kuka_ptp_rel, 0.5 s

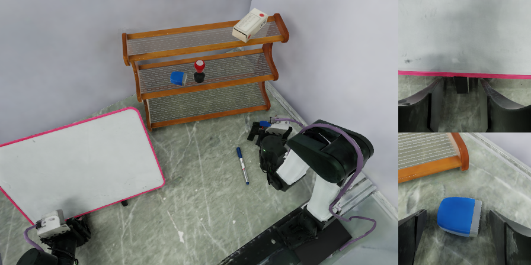R joints 3 114 15 82 42 11, 341 -396 21, 74 -64 -21, -65 -76 0, 79. L joints 12 100 26 44 18 12, 381 337 19, 88 -13 -46, -15 -99 -1, 40. Camera 153 10 767, 36 -21 -91, -51 -86 0

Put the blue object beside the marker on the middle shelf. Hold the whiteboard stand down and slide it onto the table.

R: PTP_REL {A1 -0.73, A2 -3.02, A3 1.10, A4 -3.81, A5 -0.60, A6 -0.38}
R: GRIP(29.0)
L: PTP_REL {A1 -0.02, A2 0.05, A3 0.00, A4 0.06, A5 0.18, A6 -0.33}
L: GRIP(0.0)
